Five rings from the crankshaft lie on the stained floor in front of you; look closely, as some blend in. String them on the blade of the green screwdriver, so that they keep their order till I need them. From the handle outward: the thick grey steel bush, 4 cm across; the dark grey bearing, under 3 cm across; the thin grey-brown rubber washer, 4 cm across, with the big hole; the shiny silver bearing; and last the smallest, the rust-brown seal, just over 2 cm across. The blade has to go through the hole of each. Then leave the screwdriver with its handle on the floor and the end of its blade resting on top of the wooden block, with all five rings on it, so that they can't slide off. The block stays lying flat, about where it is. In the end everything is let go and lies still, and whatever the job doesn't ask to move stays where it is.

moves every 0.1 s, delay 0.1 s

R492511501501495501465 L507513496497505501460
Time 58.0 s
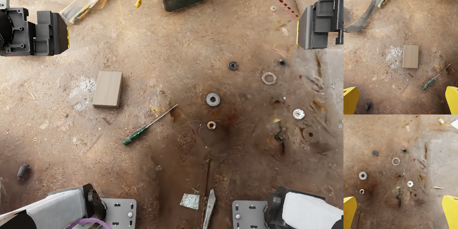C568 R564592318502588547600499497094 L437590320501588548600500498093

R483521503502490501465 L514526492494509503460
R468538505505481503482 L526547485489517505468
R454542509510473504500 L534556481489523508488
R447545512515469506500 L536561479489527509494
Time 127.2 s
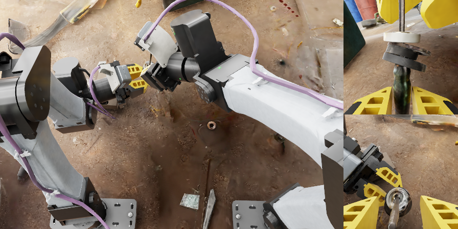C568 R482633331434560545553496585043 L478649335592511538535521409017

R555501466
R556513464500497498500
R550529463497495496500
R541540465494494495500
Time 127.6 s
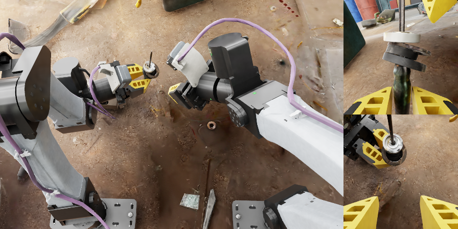C568 R499638322436562546556496582043 L478649335592511538535521409017

R537543466493494494500
R531533470495494496500
R526525475498494497500
R521518480499494498500
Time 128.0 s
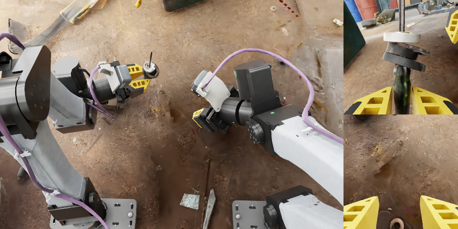C568 R512654313441570540556500583043 L478649335592511538535521409017

R517515482499494499500
R511508486500494500500
R508506487500494501500
R503502490500495501500
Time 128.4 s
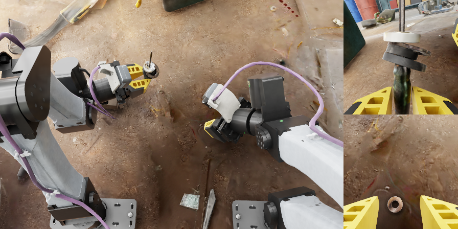C568 R518660309443573538555500583043 L478649335592511538535521409017

R501499492500496502500
R499497493500496502500
R499497494500496502500
R499497494499497502500
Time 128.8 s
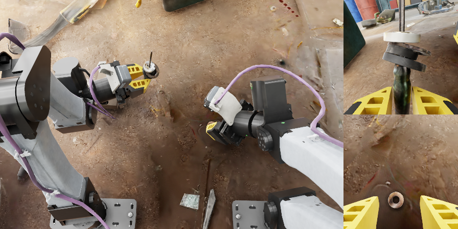C568 R519661308443573537554499584043 L478649335592511538535521409017

R499497494499497503500
R499497495499498502500
R499498495
R499498496
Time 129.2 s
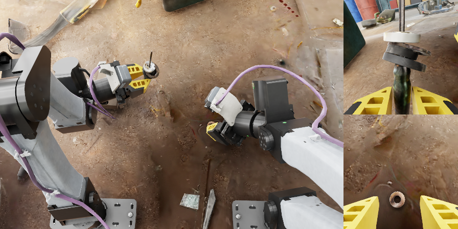C568 R518660307441572536552500585043 L478649335592511538535521409017

R500500498
hold
hold
hold
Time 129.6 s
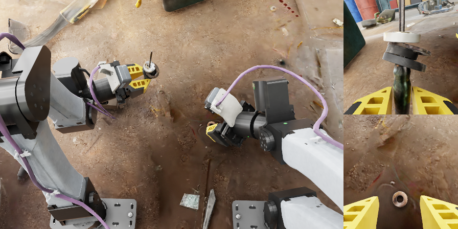C568 R518660306440572535551500586043 L478649335592511538535521409017

hold
R499506501
R498512501
R497517502
R496517505
R496513508503501500500
R496509510504501501500
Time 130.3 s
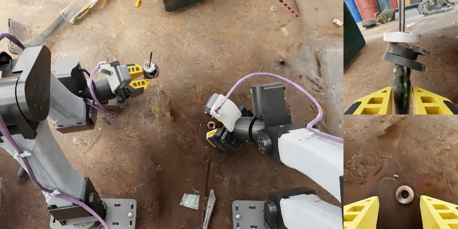C568 R519666304441574533551503586043 L478649335592511538535521409017

R496506510504501501500
R496504509504501500500
R497502508503501500500
R497500507
